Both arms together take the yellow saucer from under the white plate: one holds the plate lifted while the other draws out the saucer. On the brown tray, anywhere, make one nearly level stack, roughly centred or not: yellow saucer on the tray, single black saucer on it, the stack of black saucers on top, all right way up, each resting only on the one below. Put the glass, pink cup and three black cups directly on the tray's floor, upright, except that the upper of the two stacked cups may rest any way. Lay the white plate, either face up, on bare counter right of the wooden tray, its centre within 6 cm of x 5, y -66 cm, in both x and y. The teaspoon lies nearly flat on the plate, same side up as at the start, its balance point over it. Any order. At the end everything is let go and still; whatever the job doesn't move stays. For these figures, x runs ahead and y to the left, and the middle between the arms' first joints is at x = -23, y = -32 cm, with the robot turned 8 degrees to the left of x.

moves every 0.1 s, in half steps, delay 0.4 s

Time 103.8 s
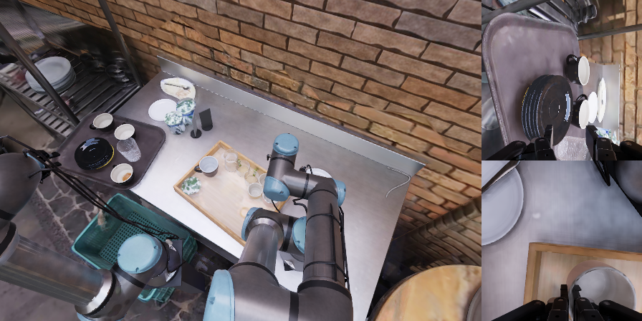C559 R534739356499600499446499416006 L318717382545553572528415545042

R520404510
R519414507
R513440506
R509462505
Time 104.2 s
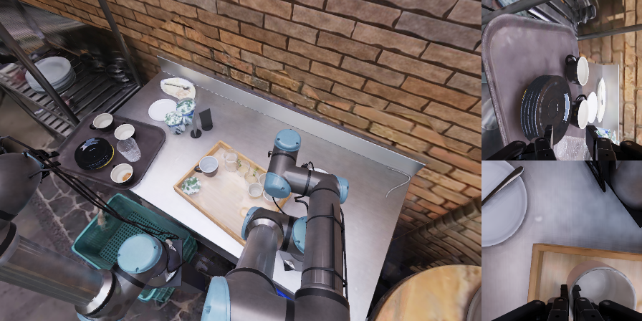C559 R535732356499600498446498416006 L318716382545553572529415545042

R505478504
R503488503
R501492502
R502494501
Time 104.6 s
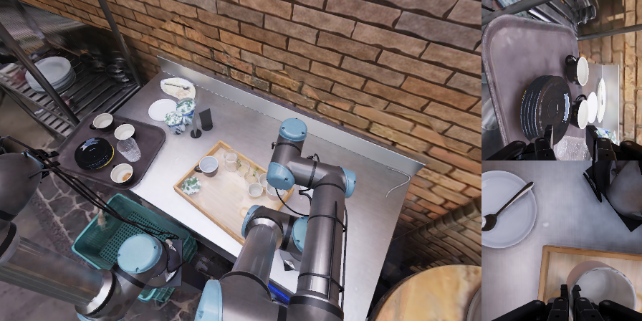C559 R537723357499600498446498416006 L318716382545553572529415545042

R502496501
hold
hold
hold
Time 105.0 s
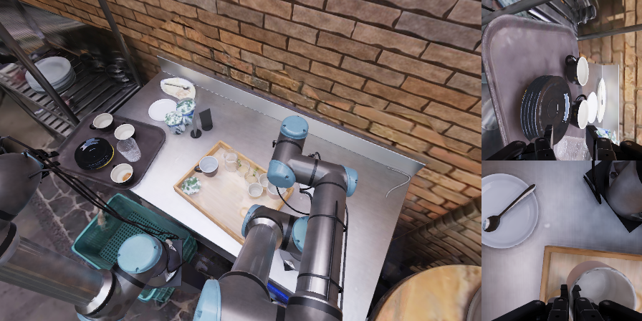C559 R538721357499600498446498416006 L318716382545553572529415545042

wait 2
R486494506
R473488515
R436468535500496500494
R403450553500494500494
R369432572500490500494
R342422585500488500494
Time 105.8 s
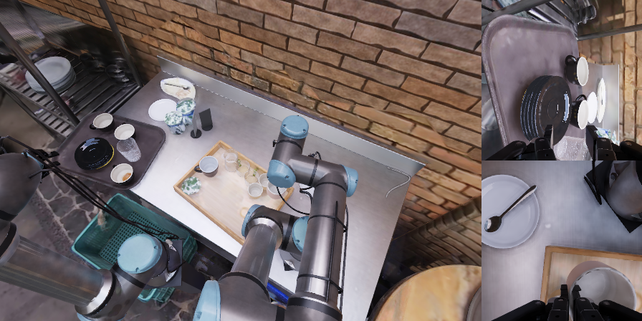C559 R538720357499600499446498416006 L318716382545553572529415545042

R325420595500488500494
R313420600500486500494
R305430604500486500494
R299438604500486500494
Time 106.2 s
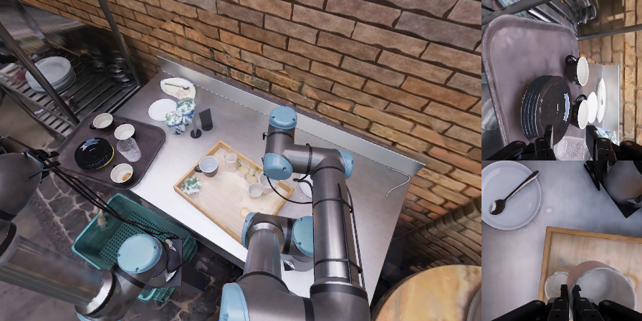C559 R526713364499600499448499414006 L318716382545553572529415545042

R297450606500486500494
R292460606500486500494
R292470608500486500494
R292480608500486500494
